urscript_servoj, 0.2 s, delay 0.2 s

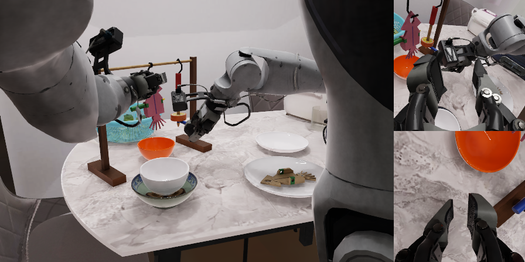R joints -48 -70 35 -91 -70 -6 64, 477 -8 90, 49 29 -82, 80 -52 29, 18. L joints 51 -17 -24 -104 17 -36 22, 399 163 284, 46 -89 1, -82 -42 39, 34. Camera -193 560 407, 71 -63 -32, -66 -75 0
servoj([-0.8450, -1.2269, 0.6114, -1.5949, -1.2202, -0.1024, 1.1181]) # right
rq_move(217) # right
servoj([0.8887, -0.2940, -0.4187, -1.8156, 0.2982, -0.6335, 0.3873]) # left
rq_move(182) # left

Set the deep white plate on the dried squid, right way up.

servoj([-1.0736, -1.1050, 0.7441, -1.7886, -1.2081, 0.1083, 1.0232]) # right
rq_move(218) # right
rq_move(183) # left
